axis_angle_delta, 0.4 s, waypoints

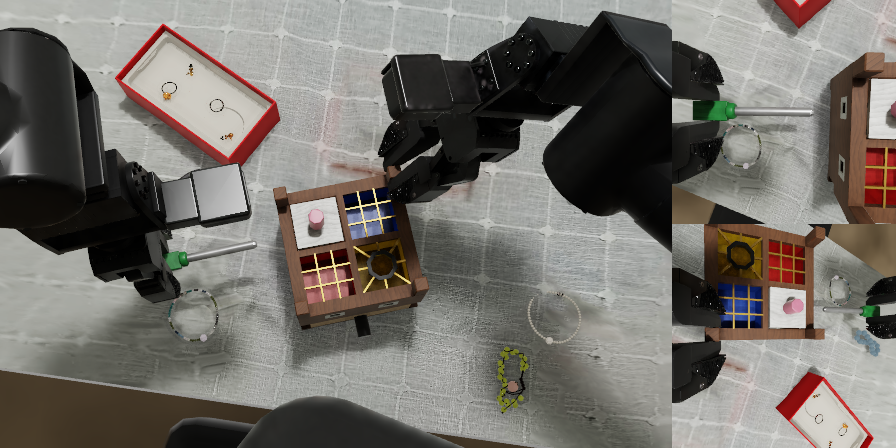R 422 11 117, -16 47 -87, 94 33 0, 14. L 296 250 81, 1 -5 -100, -94 -35 0, 20. Camera 154 39 867, 26 4 -97, 14 -99 0

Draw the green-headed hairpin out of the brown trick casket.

right position: -0.8 -2.6 0.3; rotation: 0.01 0.00 -1.00 11.3; gripper: 0.0
left position: -7.4 1.2 2.4; rotation: -0.26 0.52 0.82 11.0; gripper: 0.0
